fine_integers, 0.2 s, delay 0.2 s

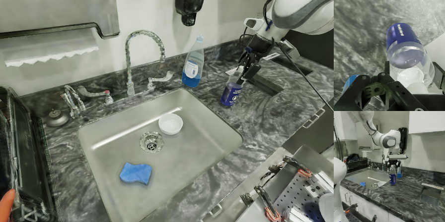R 511 -47 148, 12 15 -98, -71 70 2, 61. Camera 253 535 492, 54 -46 -70, -59 -80 8
51079,-4662,14823,-11402,27430,1323,6117

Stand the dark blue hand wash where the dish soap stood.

50818,-4430,13143,-11252,27269,1263,2097
